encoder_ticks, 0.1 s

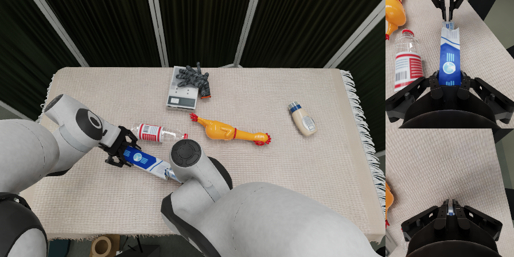R joints 19 11 14 -147 -9 156 108, 371 -1 49, -1 -2 -100, -93 37 0, 12. L joints -5 19 11 -133 -40 128 104, 444 215 50, -20 -48 -86, -93 37 2, 52. Camera 239 -12 849, 38 1 -93, 4 -100 0
2260,2178,2209,380,1945,3826,3273,12,1987,2262,2177,530,1590,3500,3234,52

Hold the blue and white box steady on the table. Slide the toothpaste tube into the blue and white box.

2262,2214,2199,372,1926,3883,3272,12,1995,2277,2179,539,1577,3510,3244,13
